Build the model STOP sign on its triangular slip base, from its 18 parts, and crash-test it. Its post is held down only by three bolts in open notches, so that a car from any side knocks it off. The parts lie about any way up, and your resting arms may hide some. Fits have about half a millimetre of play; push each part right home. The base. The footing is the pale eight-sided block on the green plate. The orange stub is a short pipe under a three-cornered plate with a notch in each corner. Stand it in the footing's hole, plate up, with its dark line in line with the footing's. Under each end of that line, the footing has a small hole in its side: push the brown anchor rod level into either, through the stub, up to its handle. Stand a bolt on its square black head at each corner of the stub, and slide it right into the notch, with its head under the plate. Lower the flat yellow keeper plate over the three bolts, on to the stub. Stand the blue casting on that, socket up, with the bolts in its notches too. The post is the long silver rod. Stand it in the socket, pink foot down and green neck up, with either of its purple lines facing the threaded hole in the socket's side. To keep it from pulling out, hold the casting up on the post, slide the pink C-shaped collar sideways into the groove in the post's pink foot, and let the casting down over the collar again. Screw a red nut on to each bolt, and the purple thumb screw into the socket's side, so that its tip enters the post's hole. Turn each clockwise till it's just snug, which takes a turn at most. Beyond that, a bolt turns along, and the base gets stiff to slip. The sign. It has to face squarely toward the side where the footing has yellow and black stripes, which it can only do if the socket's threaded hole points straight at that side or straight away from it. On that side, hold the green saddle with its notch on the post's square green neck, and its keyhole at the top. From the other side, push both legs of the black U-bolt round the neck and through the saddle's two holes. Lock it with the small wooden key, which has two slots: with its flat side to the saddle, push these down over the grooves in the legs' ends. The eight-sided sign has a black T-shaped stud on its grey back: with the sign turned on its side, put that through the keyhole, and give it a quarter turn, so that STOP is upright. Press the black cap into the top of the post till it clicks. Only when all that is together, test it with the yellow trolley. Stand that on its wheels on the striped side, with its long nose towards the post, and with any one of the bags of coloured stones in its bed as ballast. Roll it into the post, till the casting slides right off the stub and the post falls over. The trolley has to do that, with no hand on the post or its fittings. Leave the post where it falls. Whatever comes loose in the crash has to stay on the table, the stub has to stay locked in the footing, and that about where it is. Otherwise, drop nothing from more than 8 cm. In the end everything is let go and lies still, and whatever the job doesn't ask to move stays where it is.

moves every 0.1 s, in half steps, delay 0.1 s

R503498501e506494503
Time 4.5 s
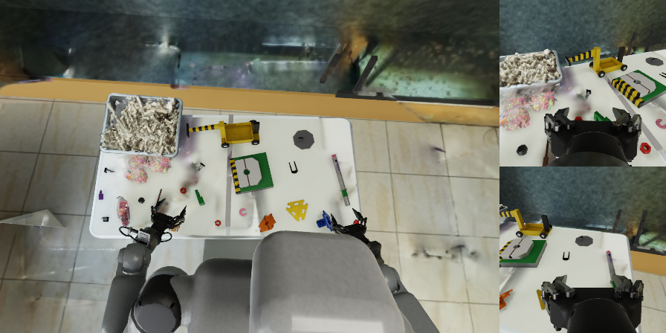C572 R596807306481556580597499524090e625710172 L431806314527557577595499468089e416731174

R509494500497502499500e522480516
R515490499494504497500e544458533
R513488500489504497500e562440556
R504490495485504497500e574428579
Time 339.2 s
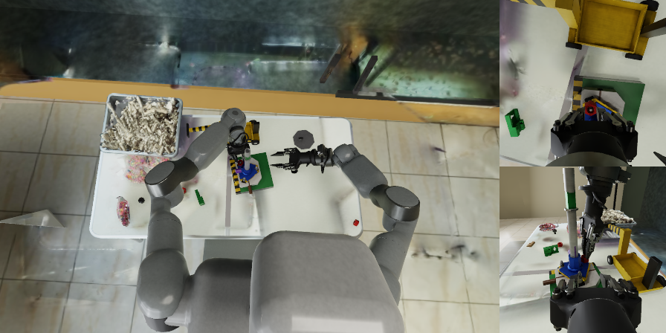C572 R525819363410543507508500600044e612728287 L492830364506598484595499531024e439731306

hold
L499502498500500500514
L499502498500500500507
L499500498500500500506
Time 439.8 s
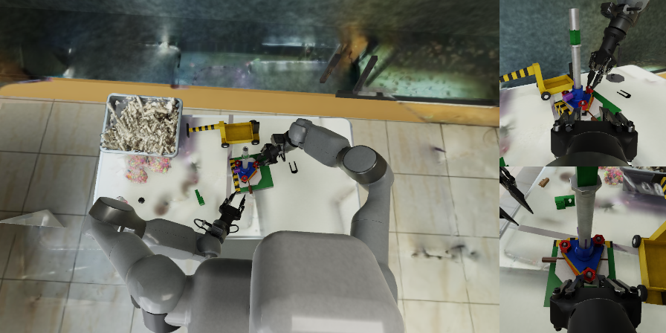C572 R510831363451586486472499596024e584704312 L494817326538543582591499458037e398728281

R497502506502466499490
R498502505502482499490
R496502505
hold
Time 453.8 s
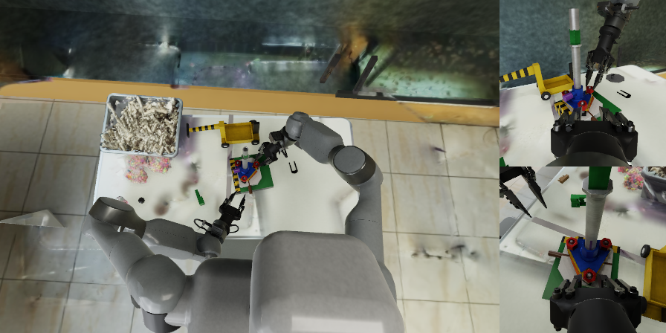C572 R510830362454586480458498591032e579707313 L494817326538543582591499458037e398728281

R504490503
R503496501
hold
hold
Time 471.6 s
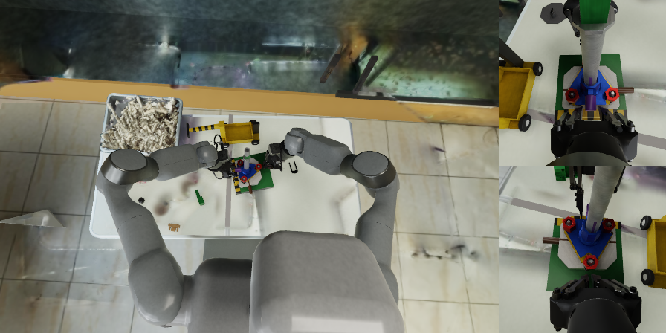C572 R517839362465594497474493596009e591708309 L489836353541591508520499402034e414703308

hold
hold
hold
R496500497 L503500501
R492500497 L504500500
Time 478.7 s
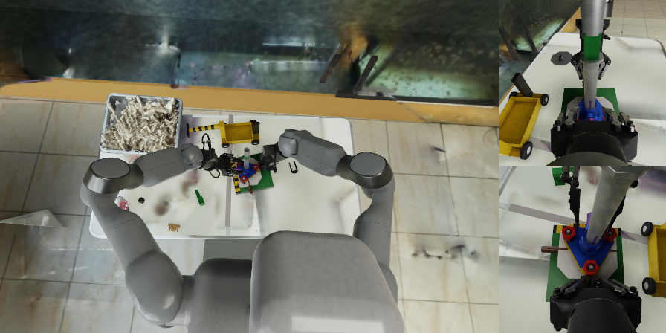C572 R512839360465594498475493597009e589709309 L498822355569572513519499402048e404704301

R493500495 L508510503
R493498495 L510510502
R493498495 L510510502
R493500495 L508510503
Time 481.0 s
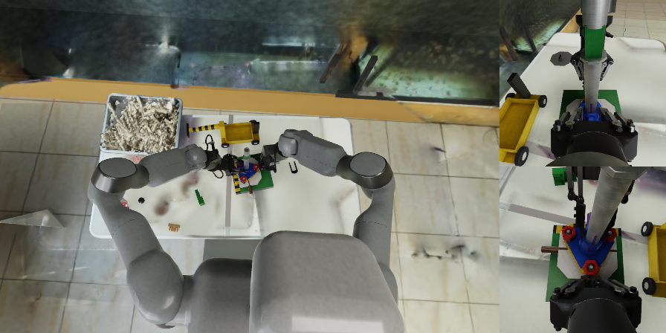C572 R512839360465594498475493597009e589709309 L501825356569571514521499402033e407707302

R493500495 L504500498500496500490
R493500495 L505500497
R493498495 L505500497
R493498495 L505500497
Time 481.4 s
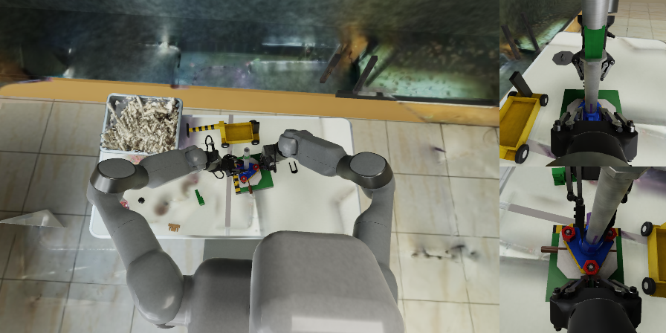C572 R512839360465594498475493597009e589709309 L501825356569571515523499403033e407707302

R493500495 L505500497
R493500495 L504500495
R493498495 L505500497
R493498495 L505500497
R493500495 L504500495
R493500495 L505500497
R493498495 L505500497
R493498495 L507500496
R493500495 L506500495
R493500495 L508500494
R493498495 L508498494
R493498495 L508498494
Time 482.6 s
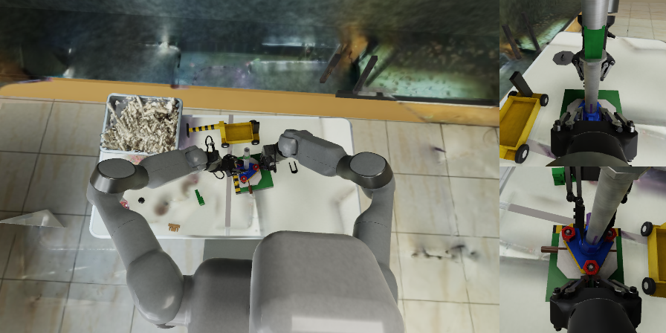C572 R512839360465594498475493597009e589709309 L501825356569571516524499403033e407707302

R493500495 L508498494
R493500495 L508498494
R493498495 L508498494
R493498495 L508498494
R493500495 L508498494
R493500495 L508498494
R493498495 L508498494
R493498495 L508498494
R493500495 L508498494
R493500495 L508496494
R493498495 L508494494
R493498495 L508494494
R493500495 L508494494
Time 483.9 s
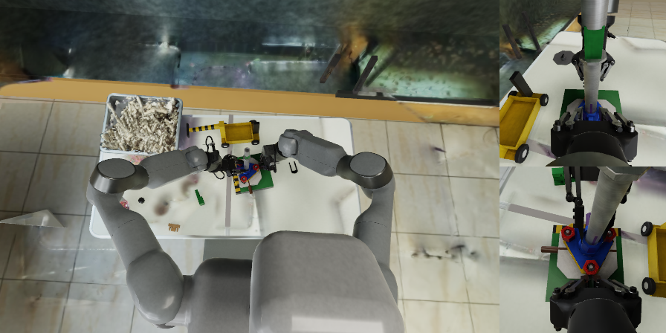C572 R512839360465594498475493597009e589709309 L501825356568571516524499403033e407707302

R493500495 L508494494
R493498495 L509494495
R493498495 L507494496
R493500495 L506494499
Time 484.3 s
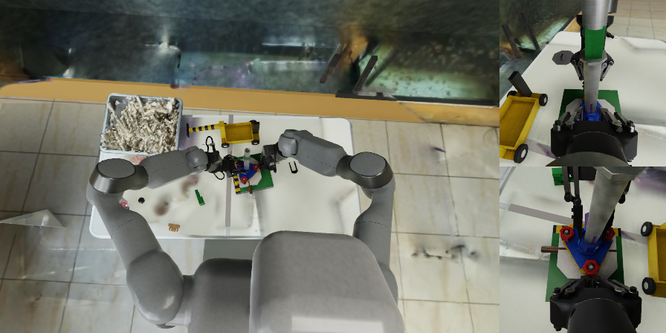C572 R512839360465594498475493597009e589709309 L501825355568571516524499403033e406707302

R493500495 L506496499
R493498495 L506496499
R493498495 L506496499
R493500495 L506496499
R493500495 L507496501
R493498495 L507496501
R493498495 L508498503
R493500495 L508498503
R493500495 L509498504
R493498495 L509498504
R493498495 L508498503
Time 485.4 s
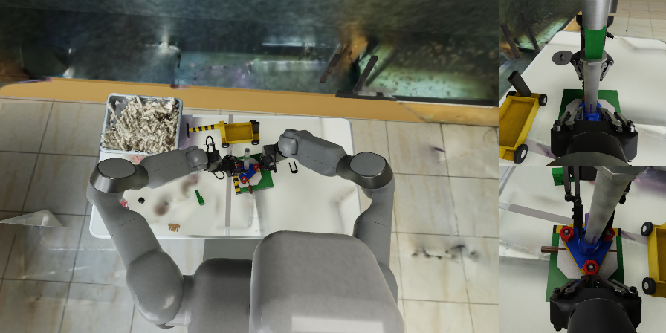C572 R512839360465594498475493597009e589709309 L501825356568571515523498403033e407707302

R493498495 L508498503
R493498495 L508498503
R493498495 L508498503
R493498495 L508498503
R493498495 L508498503
R493498495 L508498503
R501498497 L505498502500494500490
R508498498 L503498501500488500490
R511484499497496504505 L503498501500492500490
R513470500495494503505
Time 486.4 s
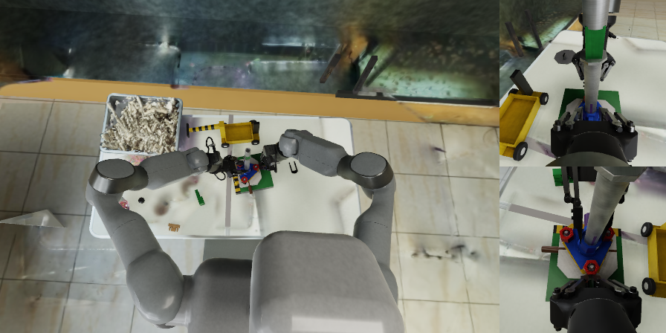C572 R513838360464593497474493596009e590709309 L501825355567572518527498404033e406707302

R512460505496494505511
R507460510498494505509
R507472510499496503506
R502478508496492505509
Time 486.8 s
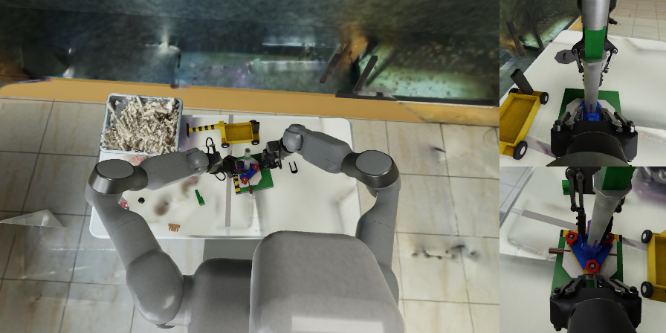C572 R513832359461592492469495595019e592706309 L501825355567572518528498404033e406707301

R498482505495490507508
R496486509495492507506
R496492505495492507510
R496496505496492505508
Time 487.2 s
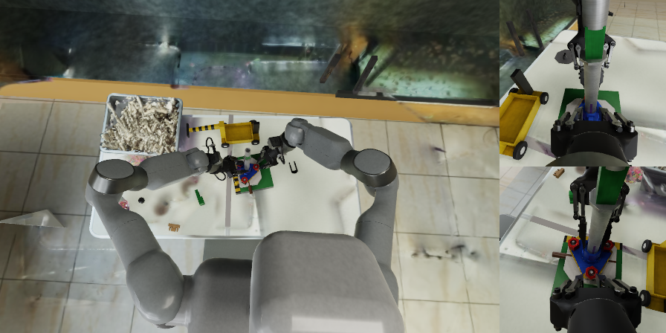C572 R511829359457589485463497593027e590706310 L501825355567572518528498404033e406707301

R496498505496492505506
R494498505497490506500
R499500507497494504500
R504502507
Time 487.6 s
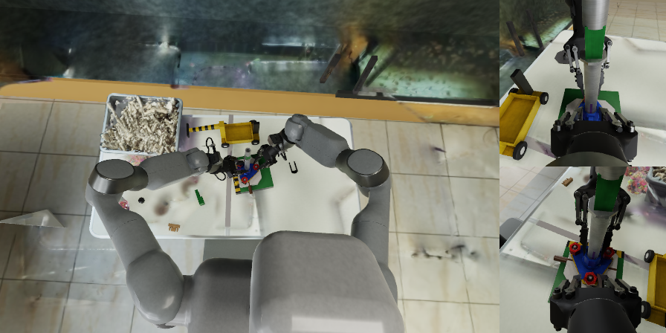C572 R509828359454586479456498590034e586709310 L502825355567572518528498404033e406707301

R505500506
R507500505
R509500504
R506500503
R506500503
R504500503
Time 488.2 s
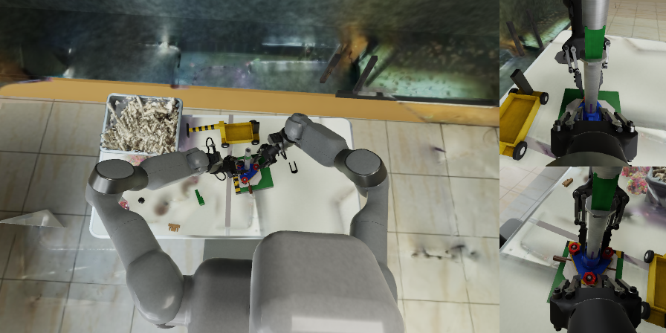C572 R508828359454586479456499590034e586709310 L502825355567572518528498404033e406707302

R504500503
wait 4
R500500500500518500500
R501502502500538500500
R502500495498544501500 L499502503
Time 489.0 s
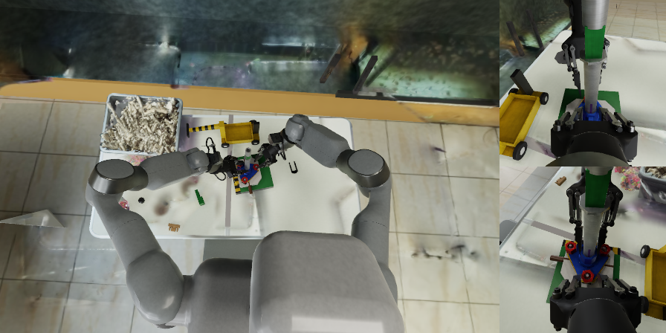C572 R509828361453587484465498594034e589709309 L502825355567572518528498404033e406707302

R502498490499542503500 L499502503
R500498491499542503500 L497502504
R501500488496542502500 L496502502
R498508488496524502500 L496502502
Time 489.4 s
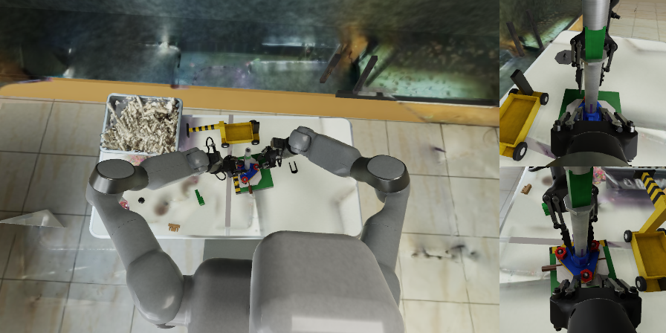C572 R511828361451587500497498600034e599708306 L502825356568571518528498404033e406707302

R496514488499506503500 L496502502
R497516495 L496502502
R498514496 L496502502
R496508497500500500466
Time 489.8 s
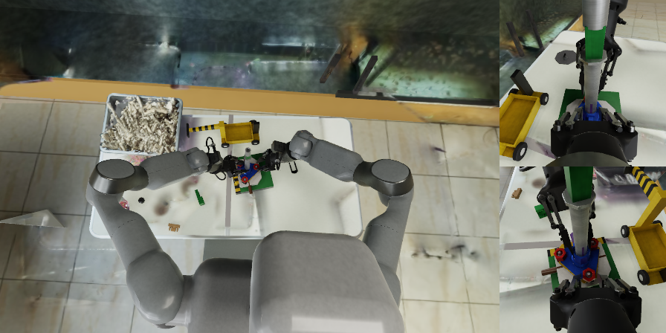C572 R511830360450586503504499600034e602710304 L502825356568571518528498404033e406707302

R494504497500500500466
R495504496500500500476
R495502496498500501476
R495502496498500501476
R495502496
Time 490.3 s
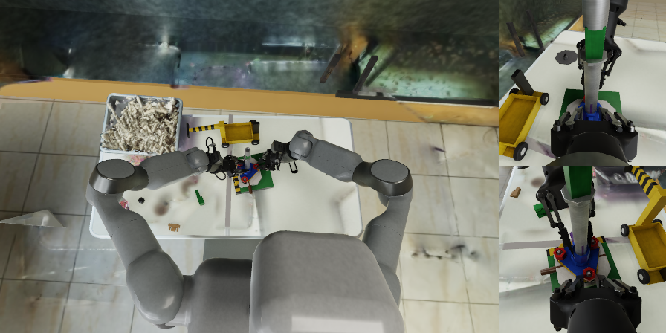C572 R511831360450587503504499600024e602711303 L502825356568571518528498404033e406707302

R495502496
R498502496
R498502496
R498502496
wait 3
R498502496500514500490
R498502496500528500490
R499502494501532502490
R501502493501532502490
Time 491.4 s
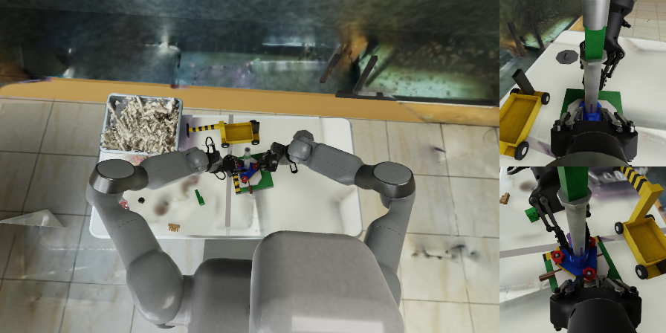C572 R511831361451587509517499599024e604712302 L501825356567571518528498404033e406707302

R501502493498534501490
R499502494498534501490
R498502492498534501490
R498502492500532500490e507508492
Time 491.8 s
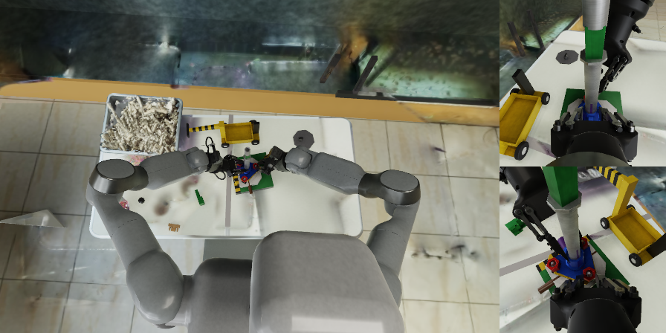C572 R511831360454586521541499591025e608716297 L501825356567571518528498404033e406707302

R498502492500532500490e503504496
R498502492500532500490
R498502492498532501490
R497504490498532501490
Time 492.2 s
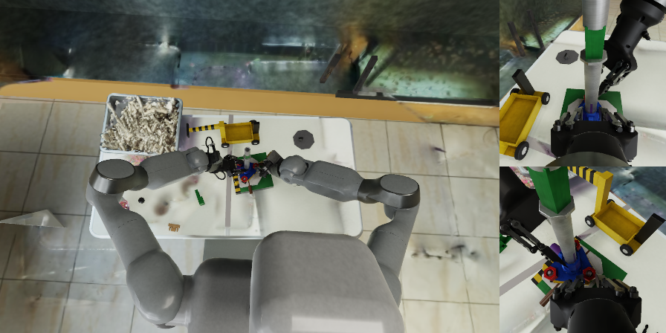C572 R512831360461586532562499578025e609719296 L501825356567571518528498404033e406707302

R497504490498532501490e489510501
R495504491498532501490e486506507
R497504490499516498490
R495504491
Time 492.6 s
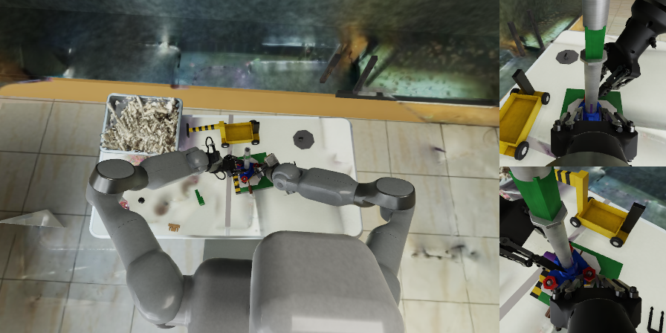C572 R512831360469586540578499562025e608722295 L501825356567571518528498404033e406707302

R498504492
R498504492
R498504492
R498504492
R498504492
R498504492
R497504490
R499504489
R498504488
R498504488
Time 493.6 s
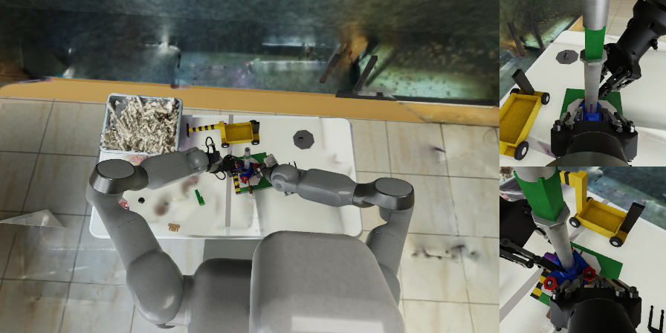C572 R512831359470586541579499561025e607722295 L501825356567571518528498404033e406707302

R497504486e498484510
R499504485e499480512
R497502486
R498504488
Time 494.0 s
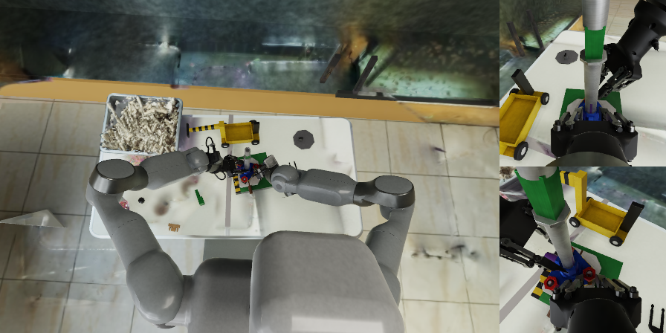C572 R512831359470586541579499561025e607721296 L502825356568571518528498404033e406707302

R496504488
R496504488
R496504488
R496504488
R496504488
R496504488
R496504488498498501514
R496504488498498501509
R496504488498498501508
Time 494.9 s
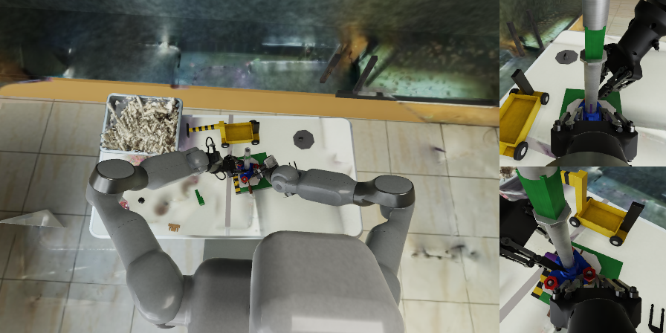C572 R512831358470586541579499561028e607720296 L502825356568571518528498404033e406707302

R500500496
hold
hold
hold
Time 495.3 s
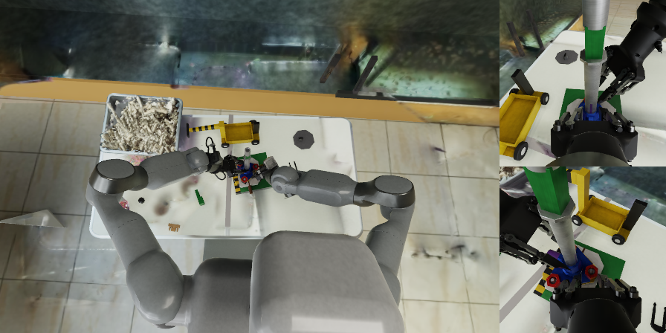C572 R512831357469586540579500562033e607720296 L502825356568571518528498404033e406707302

R500490504
R502482508
R502478508
R500476509
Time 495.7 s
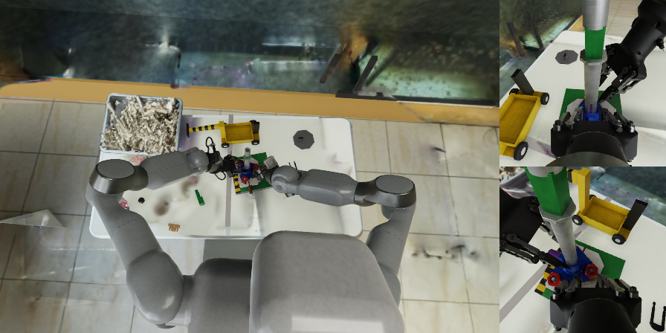C572 R512830357469587539578500562033e607719297 L502825356568571518528498404033e406707302

R501484511500482500500e502460517
R502490512502462499500e502442526
R517494525505454497500
R516496523505454497500
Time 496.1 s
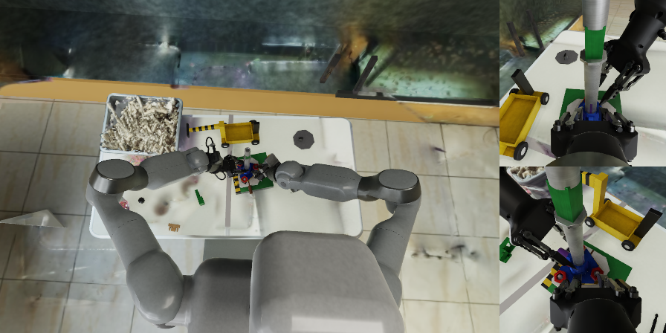C572 R509828356461586532565502576033e608713299 L502825356568571518528498404033e406707302

R516498523505456497500
R512496523504454498500
R509496522504454498500e468458530
R511498526505454497500e462464531
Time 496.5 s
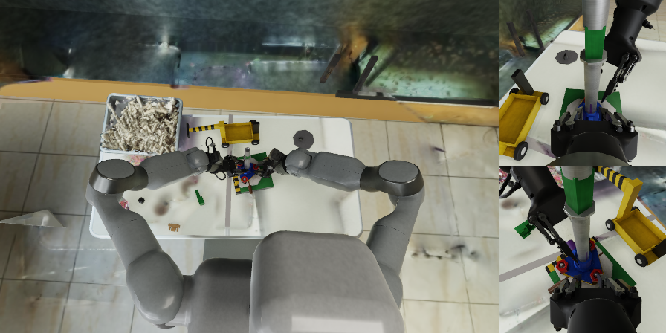C572 R510828356451586517535502594033e606705303 L502825356568571518528498404033e406707302

R509498522504452495500
R507498523505454497500
R503496523504454498500
R504500521504454498500
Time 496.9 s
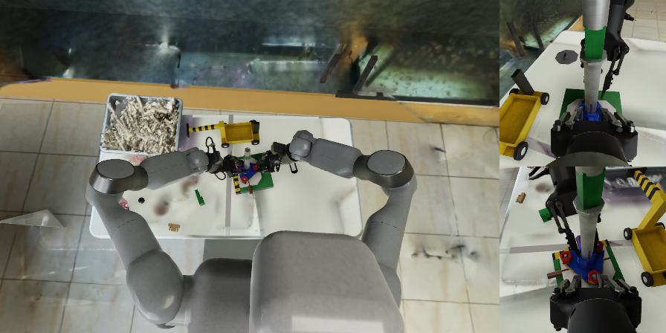C572 R510828357449586499500501600033e598701308 L502825356568571518528498404033e406707302

R500498522504474498500
R500500518504494498500
R498500510
R500500509
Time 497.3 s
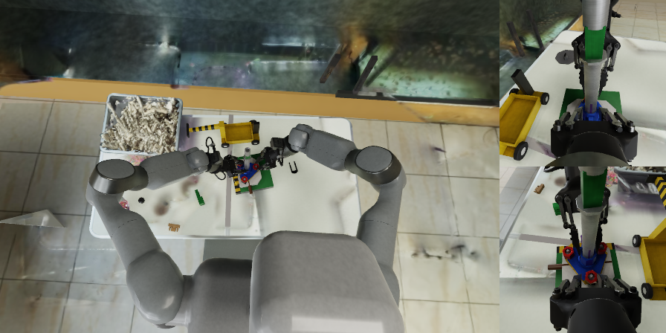C572 R510828359450586492484500599033e592701311 L502825356568571518528498404033e406707302

R500498509
R502498508
R501498506
R500498504
hold
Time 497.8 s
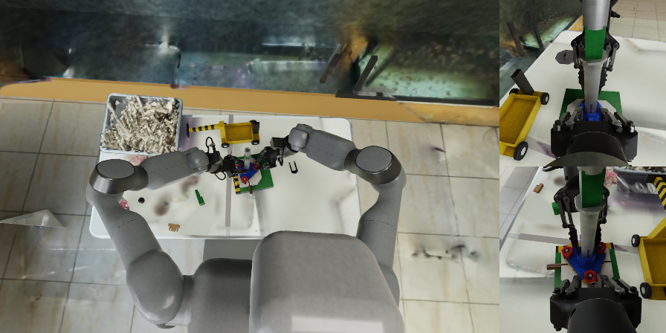C572 R510828360450586493484499599033e592701311 L502825356568571518528498404033e406707302

hold
L500500500500500500517
L500500500500500500517
L500500500502500499516
L502500499502500499505
hold
